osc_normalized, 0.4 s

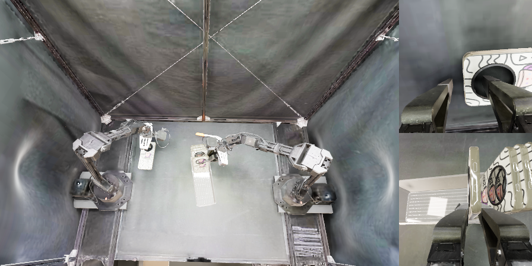R 142 -22 135, -24 68 -70, 97 16 -17, 10. L 280 311 15, 1 0 -100, -100 5 -1, 40. Camera -228 10 1255, 42 1 -91, 2 -100 0

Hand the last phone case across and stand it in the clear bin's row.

[-0.005, -0.003, 0.001, 0.011, 0.001, 0.001, 0.27, 0.000, 0.000, 0.000, 0.000, 0.000, 0.000, 1.00]
